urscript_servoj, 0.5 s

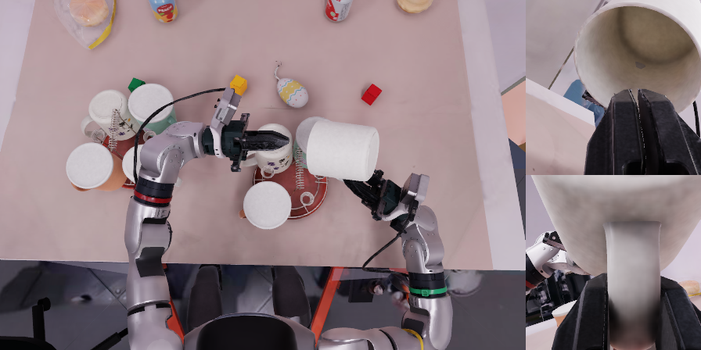R joints -12 -62 -5 -3 90 6 58, 294 -173 265, 46 80 39, 89 -41 -21, 18. L joints -82 27 -22 44 -69 52 -64, 343 -55 297, -8 -98 17, -81 16 57, 3. Camera 137 -5 853, 26 -3 -97, -2 -100 2
servoj([-0.2054, -1.0899, -0.0899, -0.0437, 1.5627, 0.1121, 1.0130]) # right
rq_move(201) # right
servoj([-1.4352, 0.4739, -0.3850, 0.7711, -1.2125, 0.9010, -1.1090]) # left
rq_move(246) # left

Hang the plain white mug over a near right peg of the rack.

servoj([0.2294, -1.3254, -0.4963, -0.1734, 1.5531, 0.2031, 1.0718]) # right
rq_move(255) # right
servoj([-1.4765, 0.6219, -0.4876, 0.6701, -1.0648, 0.9028, -1.0260]) # left
